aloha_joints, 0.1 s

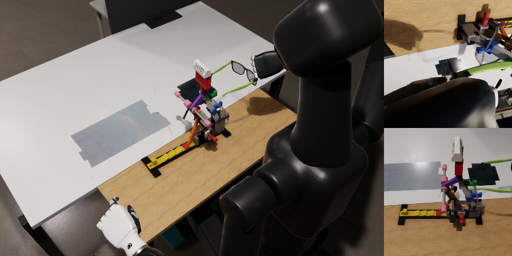R joints -99 -78 109 -29 -41 1 -10, 416 -192 237, 47 14 -87, 3 98 18, 4, tips -30 94 167, -32 126 174, -33 99 117, -52 101 114, -69 103 109. L joints 14 17 55 -35 17 -7 -41, 277 397 162, 78 -40 -49, 63 45 64, 32, tips -7 85 173, -7 137 185, 6 98 122, 25 101 123, 44 103 122. Camera -267 552 1054, 55 -39 -74, -58 -81 0
[0.243, 0.291, 0.965, -0.612, 0.290, -0.120, -0.711, 0.32, -0.007, 0.085, 0.173, -0.007, 0.137, 0.185, 0.006, 0.098, 0.122, 0.025, 0.101, 0.123, 0.044, 0.103, 0.122, -1.728, -1.361, 1.907, -0.500, -0.720, 0.015, -0.167, 0.04, -0.030, 0.094, 0.167, -0.032, 0.126, 0.174, -0.033, 0.099, 0.117, -0.052, 0.101, 0.114, -0.069, 0.103, 0.109]

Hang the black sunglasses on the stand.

[0.243, 0.291, 0.965, -0.612, 0.290, -0.120, -0.711, 0.34, -0.007, 0.086, 0.173, -0.007, 0.137, 0.185, 0.006, 0.098, 0.122, 0.025, 0.101, 0.123, 0.044, 0.103, 0.122, -1.734, -1.284, 1.889, -0.541, -0.697, 0.090, -0.101, 0.00, -0.030, 0.093, 0.167, -0.032, 0.127, 0.174, -0.033, 0.099, 0.117, -0.052, 0.101, 0.114, -0.069, 0.103, 0.109]
